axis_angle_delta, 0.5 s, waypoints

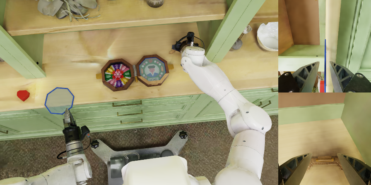R 688 -273 238, 69 -16 -70, -22 -98 0, 55. L 406 350 199, 99 17 0, 0 0 -100, 20. Camera 89 35 1233, 34 -4 -94, -11 -99 0

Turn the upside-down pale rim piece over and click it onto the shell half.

right position: 0.0 0.0 -2.2; rotation: 0.32 0.27 0.91 0.7; gripper: 5.6
left position: 0.0 0.2 -0.2; rotation: 0.35 0.39 0.85 0.4; gripper: 2.0
